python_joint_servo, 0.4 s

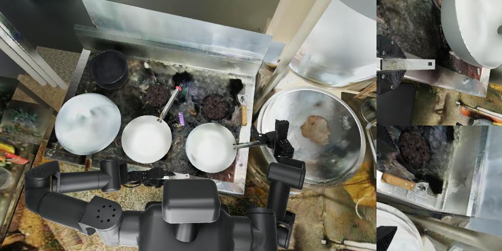R joints 3 -18 -19 -139 -2 76 37, 485 -325 178, 79 23 -56, 27 -96 -1, 108. L joints -70 75 -121 -136 38 17 -2, 214 83 33, 14 -70 -70, -98 -20 0, 20. Camera 42 0 1327, 33 2 -95, 7 -100 0
right.servo_j([0.051, -0.322, -0.333, -2.422, -0.028, 1.332, 0.641])
right.gripper.move(0.108)
left.servo_j([-1.215, 1.318, -2.116, -2.379, 0.659, 0.291, -0.040])
left.gripper.move(0.020)

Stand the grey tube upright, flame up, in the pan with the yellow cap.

left.servo_j([-1.291, 1.387, -2.103, -2.537, 0.524, 0.406, -0.076])
left.gripper.move(0.008)
